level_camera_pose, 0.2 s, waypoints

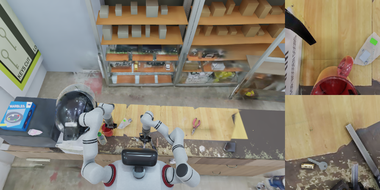R 35 1281 416, -3 99 -16, 98 0 -18, 11. L -223 1235 507, 0 100 0, 100 0 -2, 4. Camera 1342, 1 83 55, 100 -1 0
R509820354497599484598500482011 L444809377500600500600500498004

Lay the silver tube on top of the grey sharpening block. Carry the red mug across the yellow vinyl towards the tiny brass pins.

R499820346501599483600500509000 L444809377500600501600500498000
